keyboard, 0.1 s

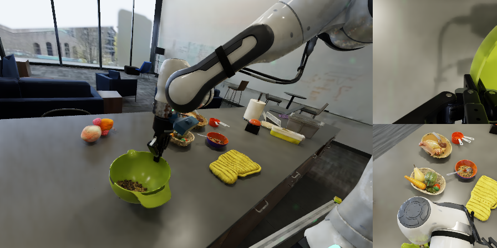R -32 360 432, -3 99 -12, -40 -12 -91, 5. Camera 476, 9 42 90, 98 -21 0

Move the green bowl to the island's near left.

> a1 f8 s7 q1 x5
